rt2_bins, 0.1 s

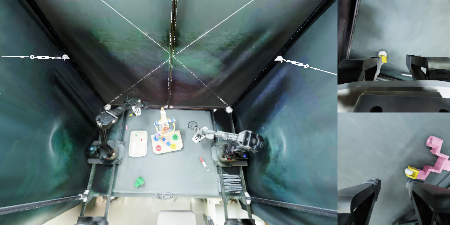R 126 -271 67, 11 -13 -98, 65 -73 18, 35. L 341 320 55, -12 25 -96, -91 -42 0, 38. Camera -218 19 1240, 44 -2 -90, 1 -100 2

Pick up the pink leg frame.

0 127 124 127 131 130 114 112 128 128 128 128 128 128 94
